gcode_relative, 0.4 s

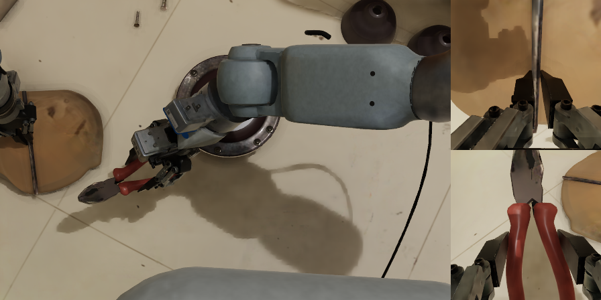R 288 186 155, -34 60 -72, 87 49 0, 50. L 362 409 36, -18 -4 -98, 24 -97 0, 8. Camera 100 28 1198, 22 1 -97, 6 -100 0

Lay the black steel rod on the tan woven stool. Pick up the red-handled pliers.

T1 G91 G1 X0.3 Y0.1 Z0.2 A0.0 B0.0 C0.0 S7.8
T2 G91 G1 X0.3 Y-0.8 Z0.2 A0.0 B0.0 C0.0 S0.0
